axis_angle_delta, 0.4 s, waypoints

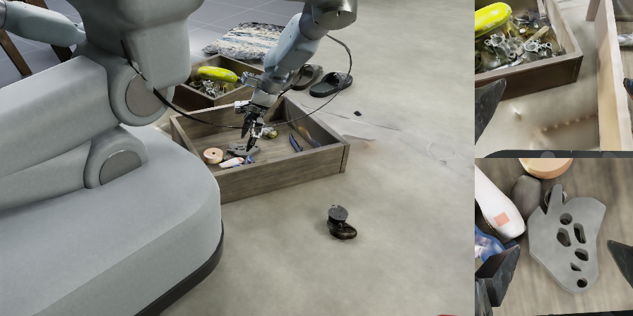R 348 19 54, -29 19 -94, 56 83 -1, 83. L 302 325 224, 79 -22 -57, -26 -97 1, 101. Camera -429 -732 775, 57 58 -59, 71 -70 0

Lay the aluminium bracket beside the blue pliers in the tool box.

right position: 0.1 0.4 -3.0; rotation: 0.83 0.05 -0.56 0.3; gripper: 8.0
